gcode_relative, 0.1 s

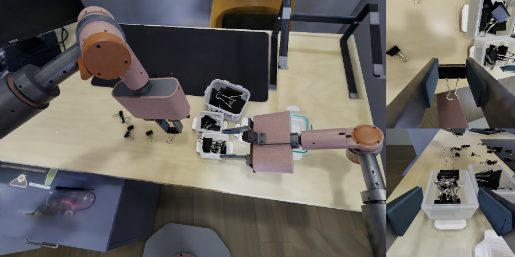R 480 -126 45, 0 90 -44, 100 0 1, 64. L 496 17 88, -8 -23 -97, -5 -97 23, 31. Camera 293 -95 569, 39 11 -91, 13 -99 -6

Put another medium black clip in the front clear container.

T1 G91 G1 X0.0 Y0.0 Z0.0 A0.0 B0.0 C0.0 S59.3
T2 G91 G1 X-2.2 Y-8.5 Z1.9 A0.3 B1.4 C8.3 S25.5
